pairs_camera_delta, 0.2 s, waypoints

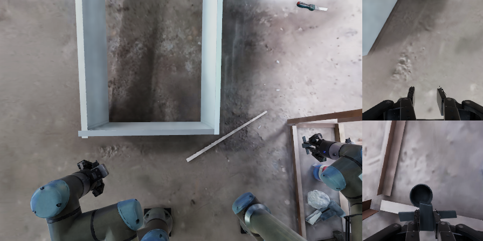R 636 125 932, -3 0 100, 21 98 1, 22. L -329 212 740, -6 8 99, 51 86 -4, 37. Camera 993, 6 -8 -100

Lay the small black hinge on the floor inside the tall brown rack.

R: position x=+80 y=-8 z=+4 rotation rx=-2.0 ry=-1.2 rz=-4.4 grip=-22 | L: grip=-1
